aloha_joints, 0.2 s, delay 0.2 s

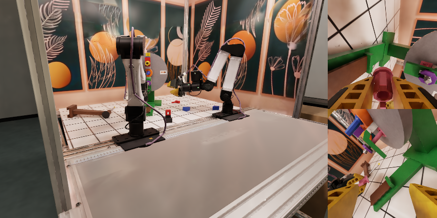R joints 42 80 12 62 1 42, 277 -71 148, 77 63 -12, 42 -63 -65, 70. L joints -33 73 19 27 -3 -98, 301 120 107, 78 -44 -44, 43 -13 89, 22. Camera -667 608 328, 80 -54 -26, -55 -83 0
[-0.578, 1.275, 0.337, 0.479, -0.057, -1.705, 0.23, 0.734, 1.400, 0.209, 1.079, 0.018, 0.730, 0.75]

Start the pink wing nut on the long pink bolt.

[-0.635, 1.368, 0.243, 1.010, -0.072, -1.621, 0.12, 0.734, 1.400, 0.209, 1.079, 0.018, 0.730, 0.75]
